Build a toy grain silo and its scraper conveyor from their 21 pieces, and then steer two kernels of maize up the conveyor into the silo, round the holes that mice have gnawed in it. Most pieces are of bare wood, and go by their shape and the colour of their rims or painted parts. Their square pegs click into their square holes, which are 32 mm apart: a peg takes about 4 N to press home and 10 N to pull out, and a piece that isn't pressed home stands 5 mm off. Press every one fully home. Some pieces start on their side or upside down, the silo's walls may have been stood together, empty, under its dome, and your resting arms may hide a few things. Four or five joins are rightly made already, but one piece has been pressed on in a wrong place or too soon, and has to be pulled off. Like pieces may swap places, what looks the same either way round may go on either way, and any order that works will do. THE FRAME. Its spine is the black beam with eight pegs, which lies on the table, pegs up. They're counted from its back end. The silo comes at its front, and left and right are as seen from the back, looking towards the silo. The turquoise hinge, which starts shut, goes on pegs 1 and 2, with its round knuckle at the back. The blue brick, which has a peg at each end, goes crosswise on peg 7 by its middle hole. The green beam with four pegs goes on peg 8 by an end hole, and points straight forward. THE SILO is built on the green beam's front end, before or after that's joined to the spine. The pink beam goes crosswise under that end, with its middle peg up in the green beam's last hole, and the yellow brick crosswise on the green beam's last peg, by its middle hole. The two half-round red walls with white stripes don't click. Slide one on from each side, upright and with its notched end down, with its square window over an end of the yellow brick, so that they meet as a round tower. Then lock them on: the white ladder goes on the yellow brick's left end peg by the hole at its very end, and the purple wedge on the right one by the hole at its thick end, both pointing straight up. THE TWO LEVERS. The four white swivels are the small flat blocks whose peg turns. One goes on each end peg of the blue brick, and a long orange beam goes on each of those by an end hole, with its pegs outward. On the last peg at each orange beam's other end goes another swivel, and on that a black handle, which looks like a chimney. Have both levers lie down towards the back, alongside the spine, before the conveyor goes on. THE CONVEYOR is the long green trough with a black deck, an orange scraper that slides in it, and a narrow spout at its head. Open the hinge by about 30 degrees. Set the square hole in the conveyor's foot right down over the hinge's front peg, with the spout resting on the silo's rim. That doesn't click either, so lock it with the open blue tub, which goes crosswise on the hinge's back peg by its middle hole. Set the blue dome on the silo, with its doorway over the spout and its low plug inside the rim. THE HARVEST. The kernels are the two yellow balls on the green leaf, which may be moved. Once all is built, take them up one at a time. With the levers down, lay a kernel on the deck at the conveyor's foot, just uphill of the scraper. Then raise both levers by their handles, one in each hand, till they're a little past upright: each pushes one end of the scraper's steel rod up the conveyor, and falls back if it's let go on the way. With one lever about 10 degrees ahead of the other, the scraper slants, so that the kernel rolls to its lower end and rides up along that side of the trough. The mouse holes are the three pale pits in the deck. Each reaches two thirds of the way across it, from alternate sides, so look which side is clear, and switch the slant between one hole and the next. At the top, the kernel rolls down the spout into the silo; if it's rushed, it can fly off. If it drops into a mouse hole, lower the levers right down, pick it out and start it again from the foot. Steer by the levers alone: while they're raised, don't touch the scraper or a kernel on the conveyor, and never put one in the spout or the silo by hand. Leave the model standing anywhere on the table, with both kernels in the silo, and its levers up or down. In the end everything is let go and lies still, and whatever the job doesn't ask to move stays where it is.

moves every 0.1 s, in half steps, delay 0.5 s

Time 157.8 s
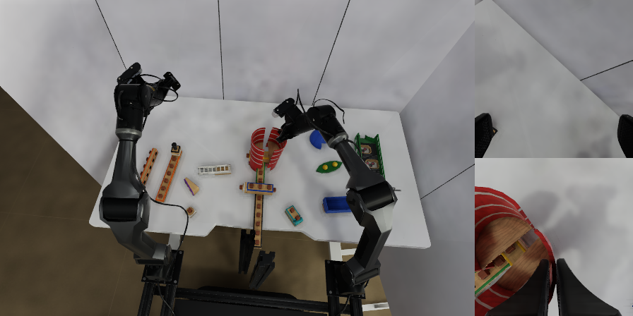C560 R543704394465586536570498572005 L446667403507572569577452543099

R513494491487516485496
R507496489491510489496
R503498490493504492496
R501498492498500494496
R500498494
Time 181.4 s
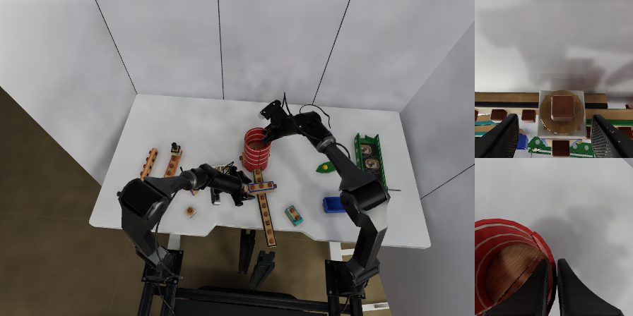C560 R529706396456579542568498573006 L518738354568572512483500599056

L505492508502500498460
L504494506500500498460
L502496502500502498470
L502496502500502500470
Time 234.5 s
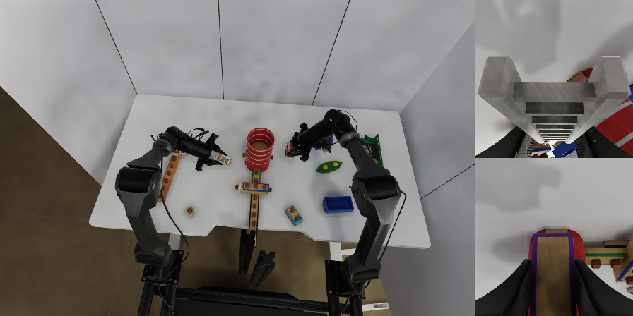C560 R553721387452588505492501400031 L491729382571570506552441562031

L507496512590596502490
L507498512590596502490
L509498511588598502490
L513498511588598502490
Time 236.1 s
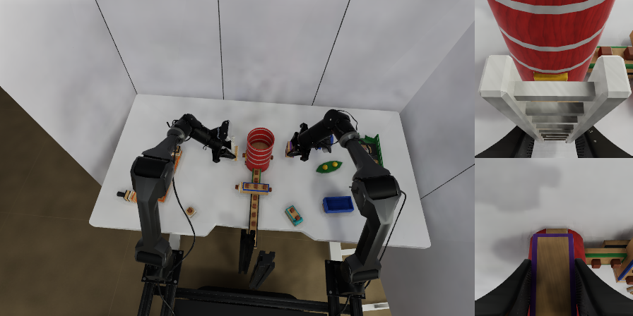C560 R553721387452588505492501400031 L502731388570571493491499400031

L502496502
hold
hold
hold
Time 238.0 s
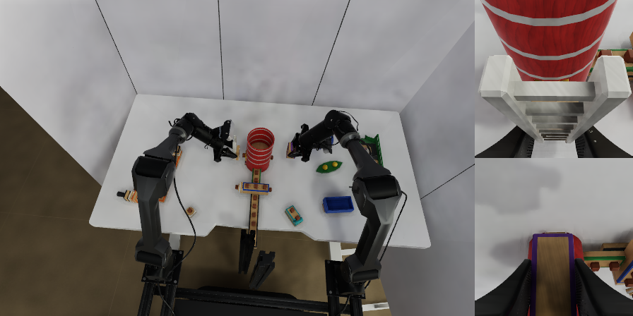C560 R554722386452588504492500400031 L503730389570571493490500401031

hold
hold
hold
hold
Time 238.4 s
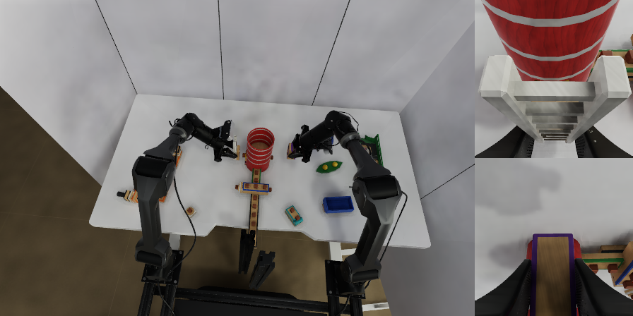C560 R554722386452588503492499400031 L503730389570571494491500400031

hold
hold
R502504502 L506502500
R506510502500498496490 L514502501
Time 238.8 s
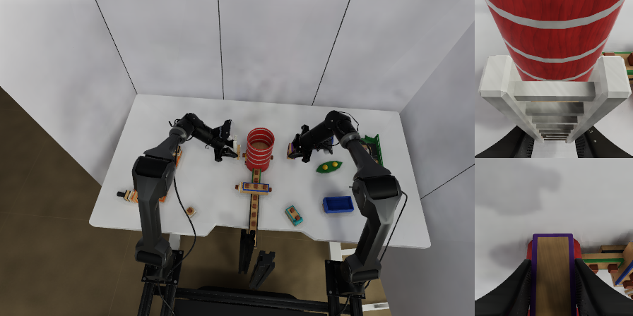C560 R554722386453588503492499400031 L503730389571570494491500400031

R506508502 L512502501
R504506504 L510502499
R500502504 L504498502
L502496502
L502496502
L502496502
L502496502
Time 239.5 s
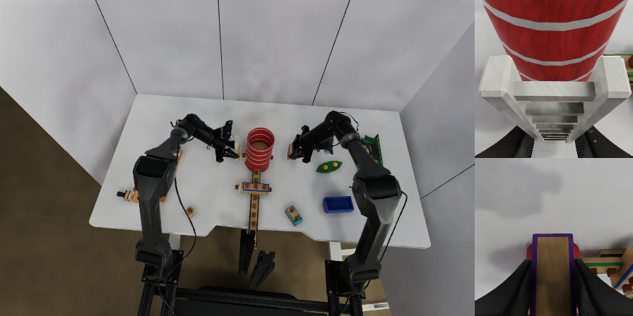C560 R555723386454589503493499400031 L504731389571570493491499400031

L502496502
hold
hold
hold
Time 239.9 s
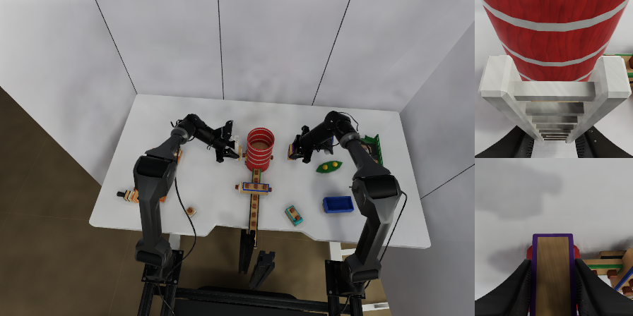C560 R555724386454589503493499400031 L504731389571570494491499400031

hold
hold
hold
R500500494 L504500498
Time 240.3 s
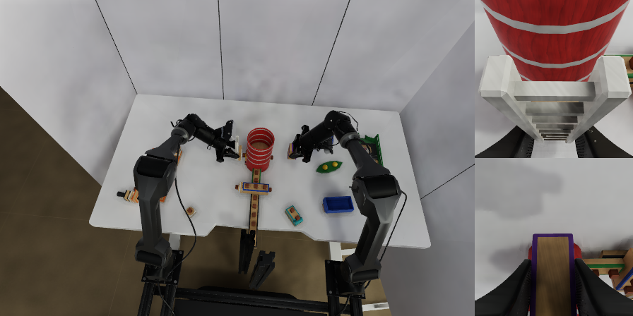C560 R555723387454589503493500400031 L505731389571570494491500400031

R499500488 L506500498
R497500488 L510500497
R495498490 L510500499
R496494496 L506500502
R496494498 L504500502
R496494498
R496494498
R496494498
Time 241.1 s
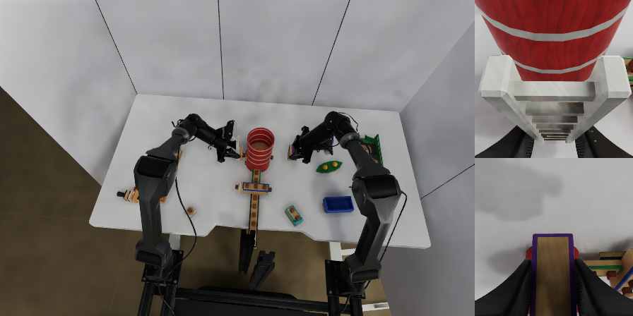C560 R555724386454589502493498400031 L506731389571570494491500400031

R496494498
R498494498
hold
hold
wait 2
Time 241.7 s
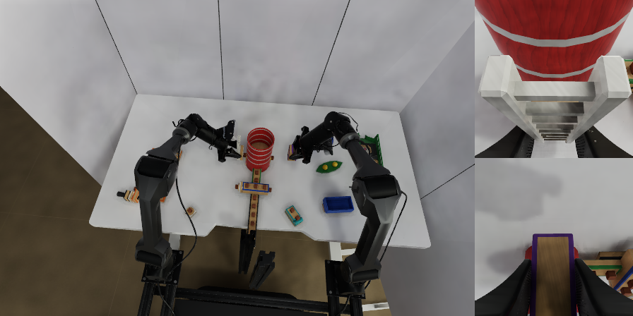C560 R555724385454589502493499400031 L506731389571570494491500400031

hold
L500502502
L500502504
L500502506
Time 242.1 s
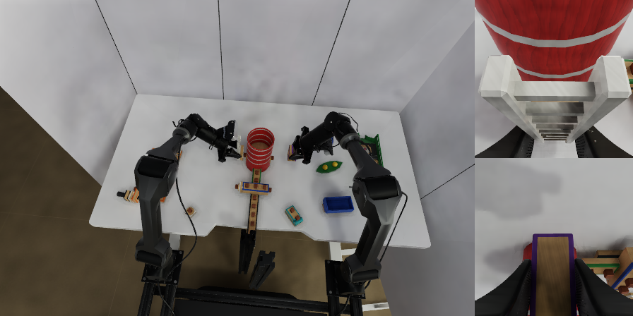C560 R555724385454589502493499400031 L506731389571570494491500400031

L501502508
L498502506
L498500502
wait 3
L488498499500506498490
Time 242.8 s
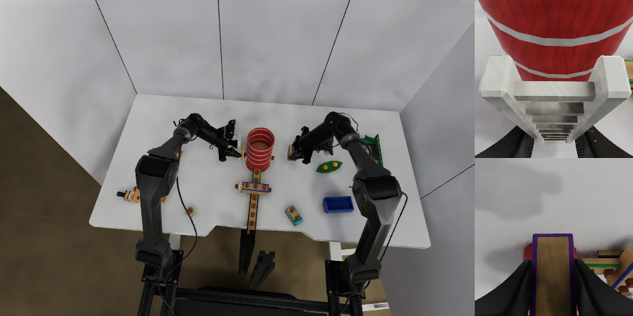C560 R555724385454589502493499400031 L507731390571570494491500400031

L478496500500510498490
L468498498500510498490
L460500499500508500490
L468502498
L480502495
L490502495
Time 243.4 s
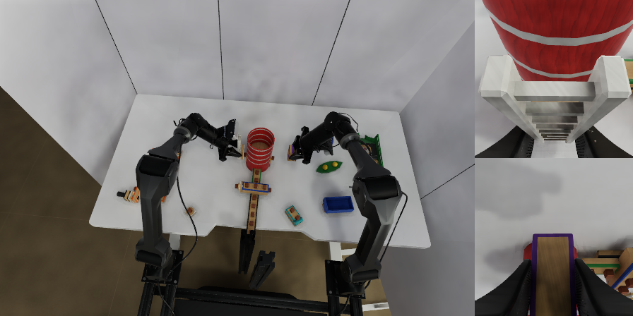C560 R555724385454589502493499400031 L507731390571570493490500401031

L493504492
L501502492
L509502491
L517502491
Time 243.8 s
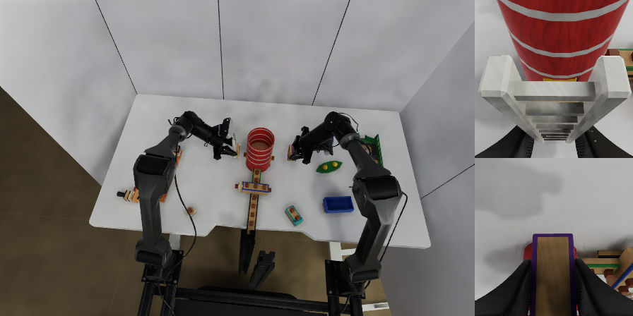C560 R555724385454589502493499400031 L502731392572569493489500401031

L523502490
L522504492
L518504497
L514502501
L512502503
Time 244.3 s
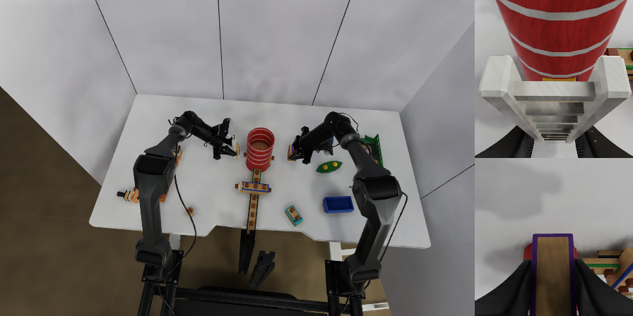C560 R555724385454589502493499400031 L503730391572569492488501401031

L506502504
L504502504
L502504504
L502504502
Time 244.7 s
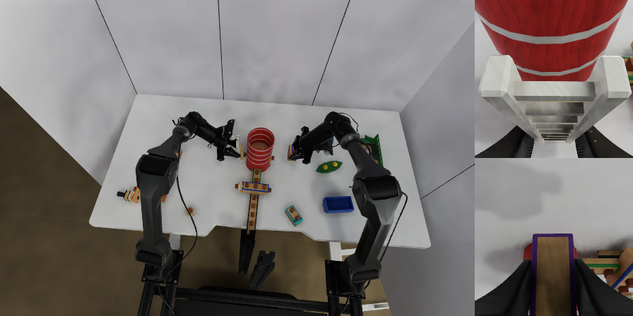C560 R555724385454589502493499400031 L507730389571569490486500401031

L502504502
hold
hold
hold
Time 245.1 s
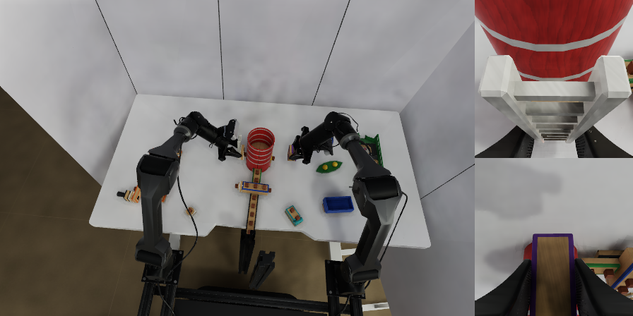C560 R555724385454589502493499400031 L507730390571569490486500401031

hold
hold
hold
R488514501500504502490
R478530502502506504490
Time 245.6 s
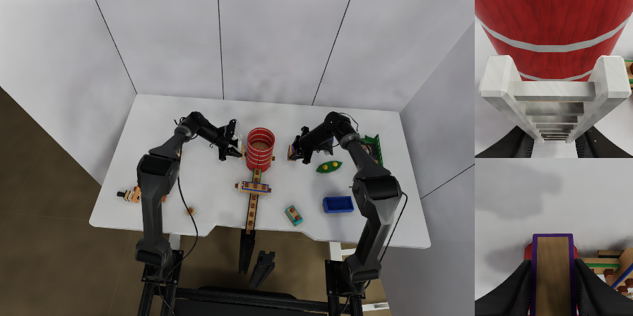C560 R555724385454589502493499400031 L508731390571570491487500401031

R470540502502508506490
R466542502503508508490
R464534505500508506490
R464528505500506504490
R466520504
R472514504
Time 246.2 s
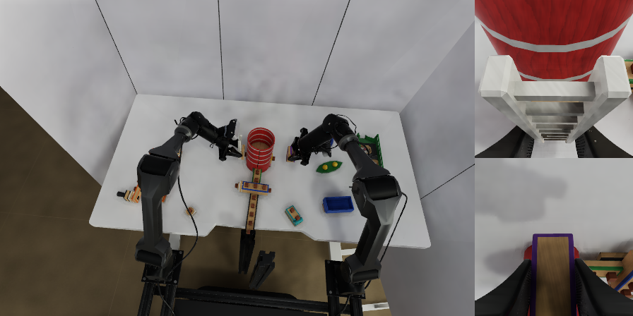C560 R553727385454588504491500400031 L508731390571570491487500401031

R482512503
R490508503
R494506506
R496504506
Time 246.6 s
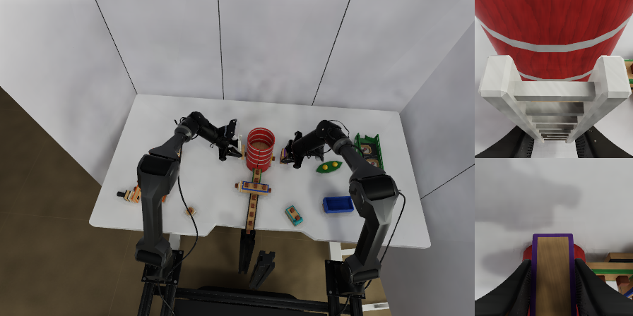C560 R547731385452587507488502401031 L508731390571570491487500401031

R496504506
R496504506
R496504504
hold
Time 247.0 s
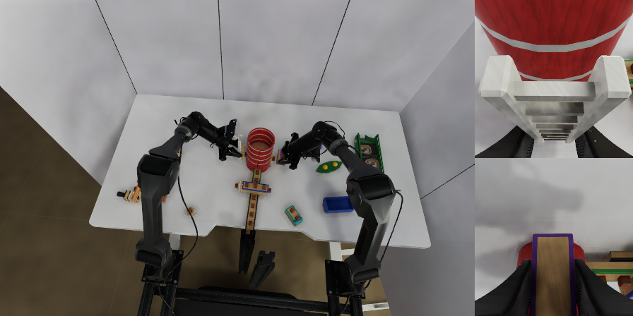C560 R546732385452587507488501401031 L508731390571570491487500401031

hold
hold
hold
hold
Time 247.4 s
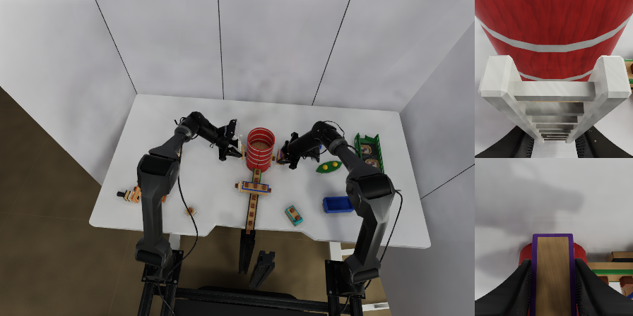C560 R545732385452587506487500401031 L508731390571570491487501401031

R496500500 L500500502
R492500501
R490500501
R490500501
R490500501 L502496502
R490500501 L504496502
R492500501 L504496502
L504498502
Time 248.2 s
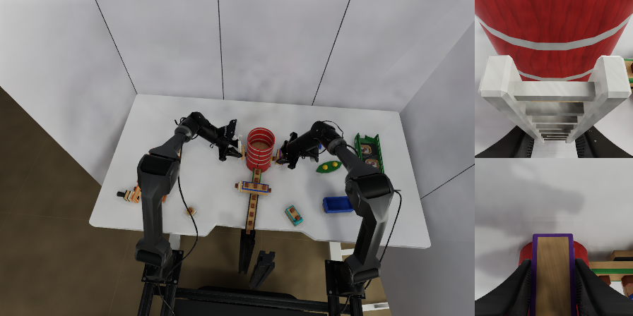C560 R544732386451587506487500401031 L508731390571570491487500401031

hold
hold
hold
hold
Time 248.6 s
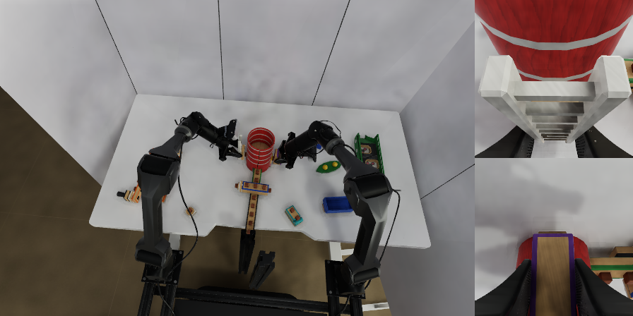C560 R542732386451587507487500401031 L508731390571570491487500401031

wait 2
R494500500 L506498500
R486500501 L514498497
R480500503 L518498497498502498490
R476500504 L524500496
R470500502 L530500494500504498490
R466500500498498502490 L533498490500506498490
R470500498498494504490 L531500490498502498490
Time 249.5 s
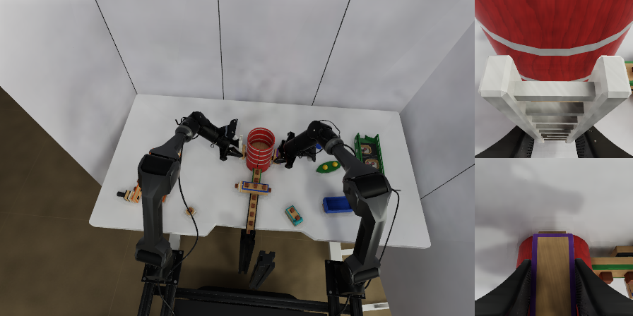C560 R542732386452587507487500401031 L508731390571570491487500401031

R474500496498490504490 L525500490498498498490
R474502494498494500490 L527500488500502500490
R473500492498498498490 L527500488500508504490
R473502492498504502490 L527500486500512500490
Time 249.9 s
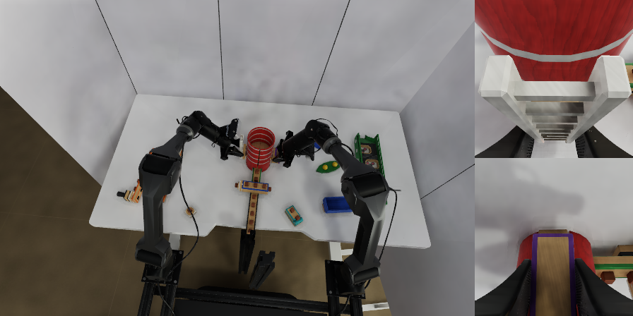C560 R541732388453588507486501401031 L509731391570571491487500401031

R473502492500506506490 L525498486500514494490
R473502490501500510490 L525500484499510490490
R473502490501496514490 L525500484499504488490
R473502492501494510490 L525500482499504492490
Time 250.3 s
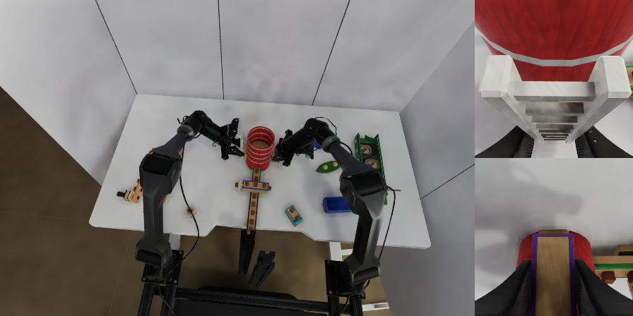C560 R540732388454589506487501401031 L509731391569571491488499401031

R475502492498496504490 L525500482498502496490
R491502489 L509500485
R507502485 L493500486
R505502486 L495500486
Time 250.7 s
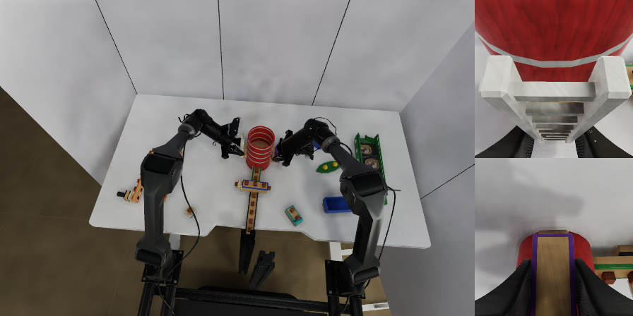C560 R540732388453588508486501401031 L510731392570571490486500401031

R503502488 L497500488
R503502490 L497500488
R503502490 L497500488
R503502490 L497500488
R503502490 L497500490
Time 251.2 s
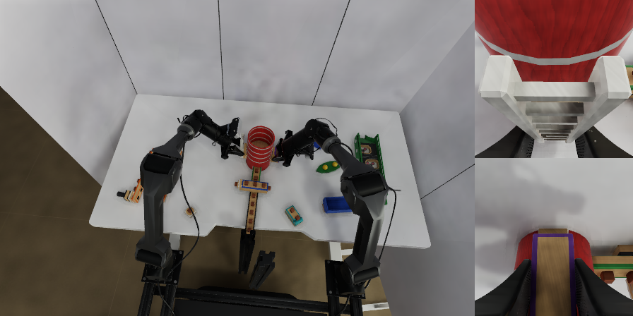C560 R540732388452587507487501401031 L510731391571570490486500401031

R503502492 L497500492
R504500496 L498500494
R504500498 L498500494
L498500496
hold
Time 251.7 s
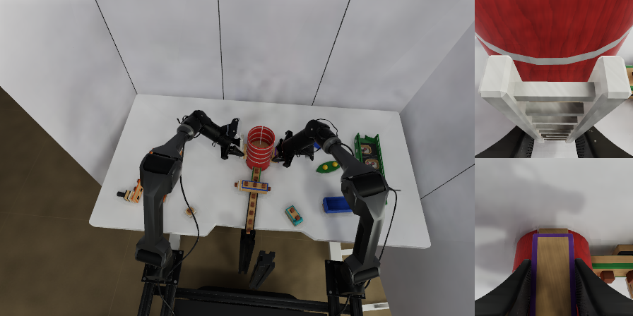C560 R540732387451587507487501401031 L509731391571570490486500401031

hold
R500500498500500498525 L500500498500502502525
R500500498500500498525 L500500498500502502525
R502500498500500498521 L500500498500502500521
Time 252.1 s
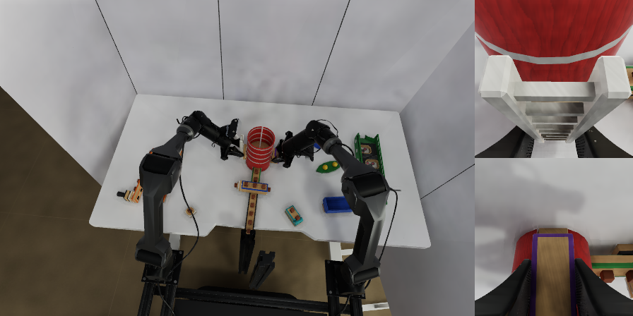C560 R540732387451587507487501401031 L509731390571569489486500401031

L500498504
L500498506
L500498506
L500498506
L500498506
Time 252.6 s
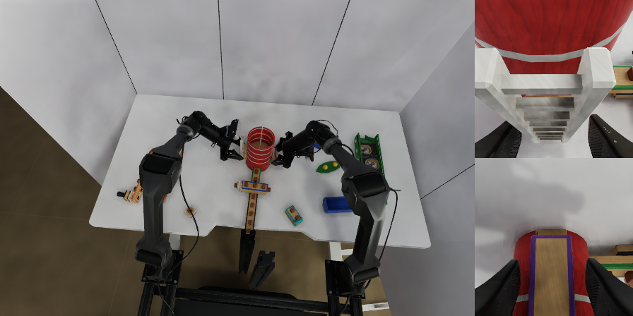C560 R540732386451587506487500401054 L509731389571569487484498401054

L500500506
R508484499 L492490507
R518466499 L484482507
R526452496 L484484507
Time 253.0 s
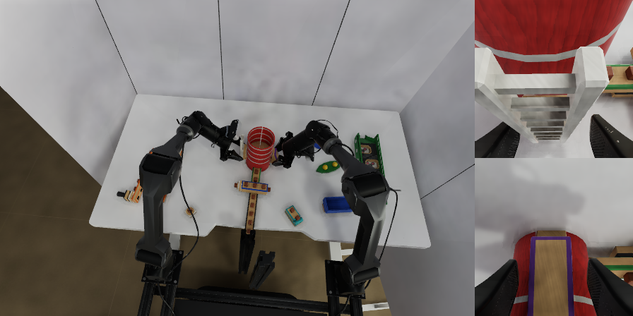C560 R541732386452587506488501401054 L509731389571569487483499401054

R532446496 L490486503
R527440486 L494490500
R520438475 L496492500
R487460427498500502500 L498492498
R460488385 L498492498
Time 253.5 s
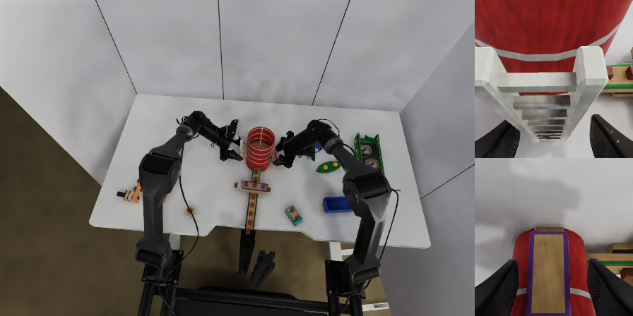C560 R543728385452587506488500401054 L508730390571569488484499401054

R440532360 L498492500
R428558363 L498494500
R440566410
R451564453502504504500
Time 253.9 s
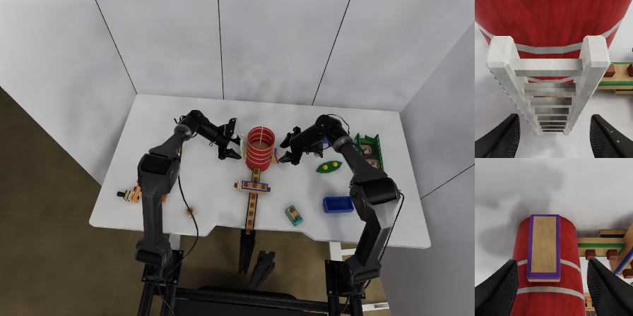C560 R546719381451587507488501401054 L507730390571569489485499401054

R469538488504504504500
R482518503504504504500
R490510505
R492508505
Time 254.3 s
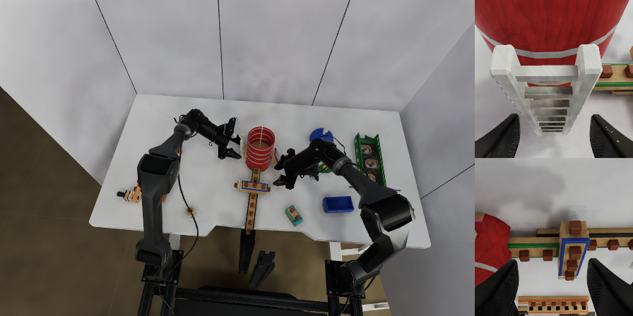C560 R536726357452588503490498400054 L507729390571569488484500401054

R494508502
R494508502
R494508502
R496506500
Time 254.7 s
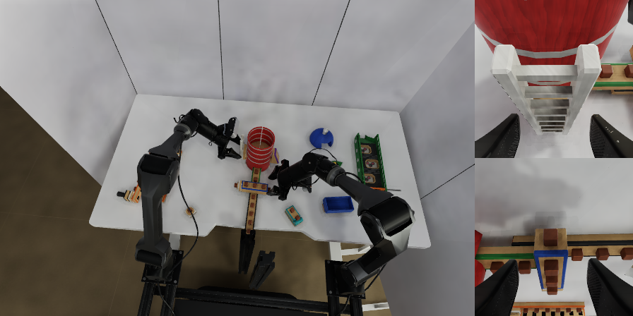C560 R534730355451587506487499401054 L507729390571569488484499401054

hold
hold
hold
L474498506504494504500
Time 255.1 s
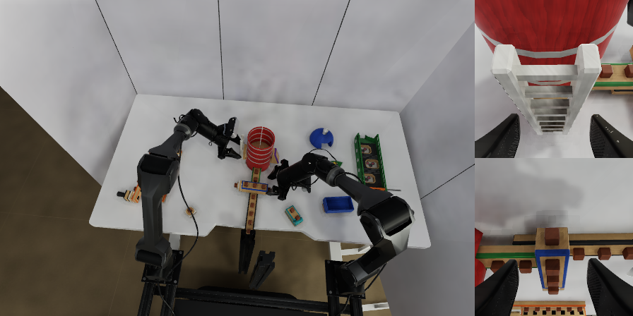C560 R533730356451587506487500401054 L507729390571569488484499401054

L451496509509488507500
R492514503 L407482515521468515500
R484530503 L371472521534450522500
R478538504 L389424520537438515500
R476540504 L421382520535432508500
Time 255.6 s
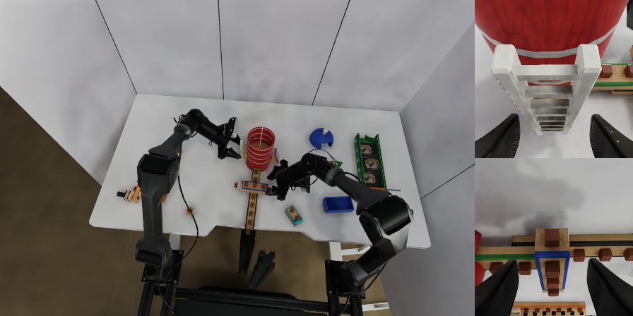C560 R533730356451587506487500401054 L507729390571569489484500401054

R480532505 L472348508525438490500
R484526505 L504336494517446479500
R490514503 L522338474510456469500
R496506500 L527340462508460465500
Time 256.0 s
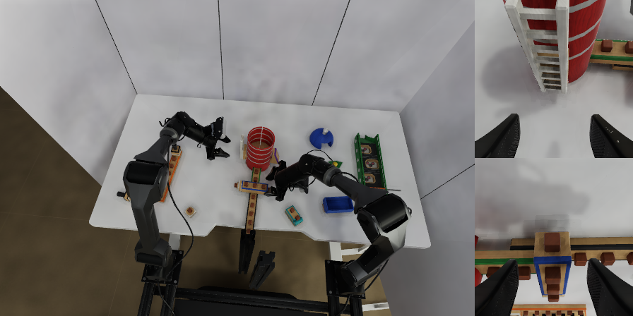C560 R531734356451587506488499401054 L490722391564575513506512401054

L518346441505464464500
L507354421504466466500
R500498500500498500460 L467428404501470486500
R500498500500498500460 L435502396499474508500
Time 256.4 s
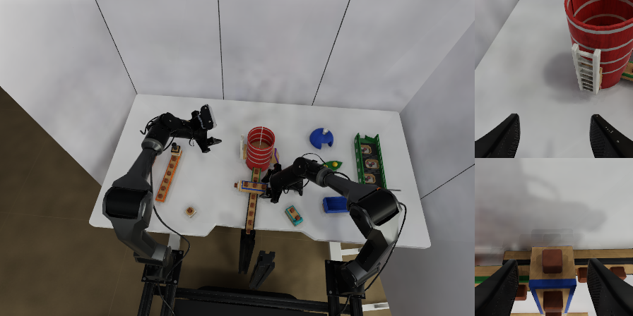C560 R528739356451587506487499401054 L487696390562568540536521409054

R500498500500500500460 L406556418497480536500
R500498502500500500469 L390572448496482554500
R500498502500500500469 L455590485481498521500
R500498500500500500469 L527608510467512480500
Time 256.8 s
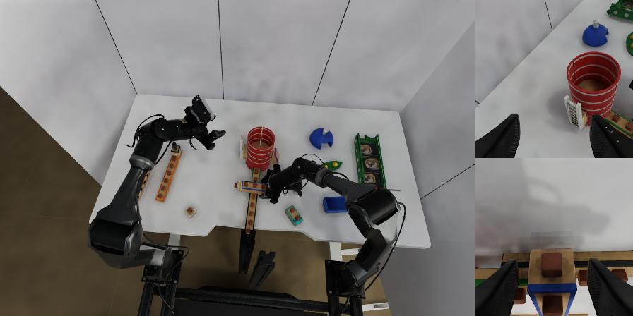C560 R528739356451587506488500401036 L487672374562556555557517419054

L557598518467514458500
L558578520475508454500
R504498522 L531544520488500471500
R509498541500498500490 L513518519497496484500
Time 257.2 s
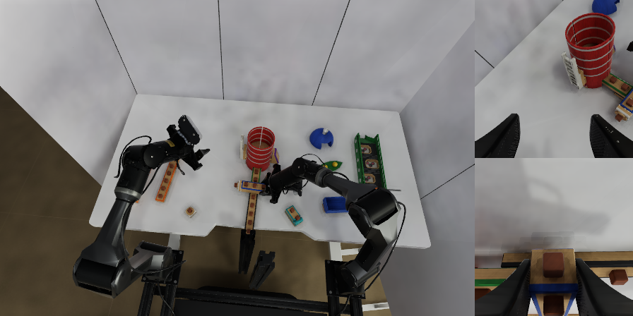C560 R528739356451587506488500401031 L474681365546568557558526423054

R514496561 L503508516500496494500
R521496575502498500490 L499508514
R526496578 L499510512
R526496580502498500490 L501510512
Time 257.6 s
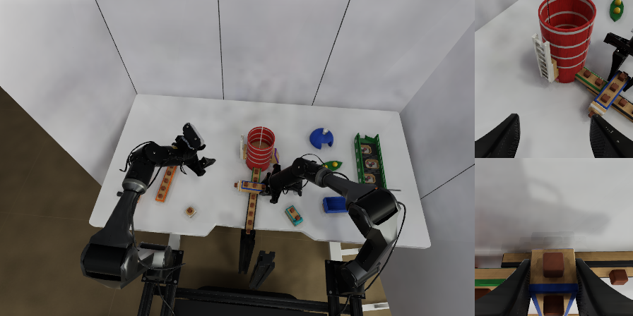C560 R528739356451587506488500401031 L482694365564565542555500416054

R526496580 L501510510
R526496580 L500506506
R528496578 L500502504
R528494578502500500490
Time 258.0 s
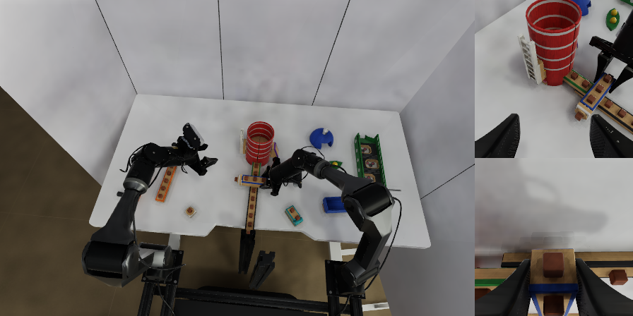C560 R529739366451587504491499400031 L483694366565563542555499417054

R530494578
R530494580502498498490
R527494570
R526494562
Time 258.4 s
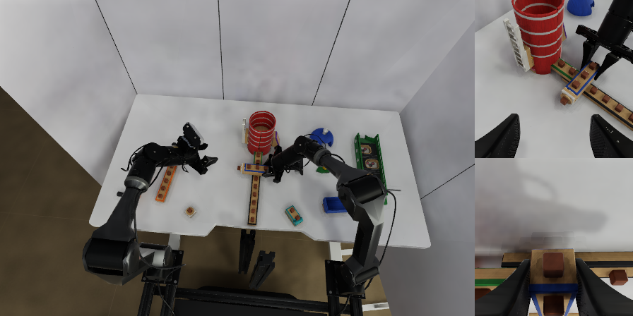C560 R531739378450587503492499400031 L483695367564563543556498417054

R521494541500502500525
R516496525500504500525
R513496511500504500521
R508498503
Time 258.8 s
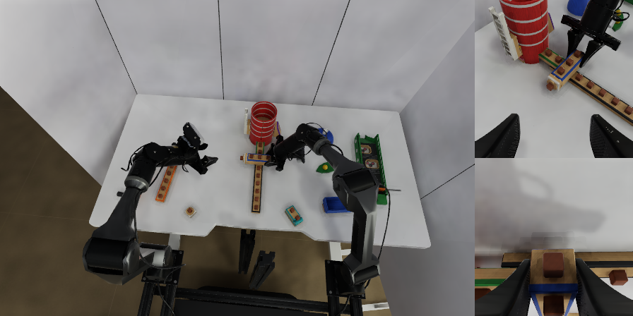C560 R534739389450587502495500400031 L483696367564563543556498418054

R506500502
R506500502
R506498502
R514482499
